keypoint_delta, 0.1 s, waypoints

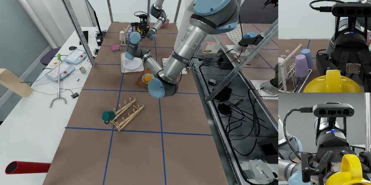R 18 531 1076, -15 0 -99, -99 0 15, 32. L -17 529 1019, 5 43 90, 100 0 -6, 69. Camera 914, -1 82 57, 100 1 0

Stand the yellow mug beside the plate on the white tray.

R498501486504499500495499501 L500500501459500502541500497
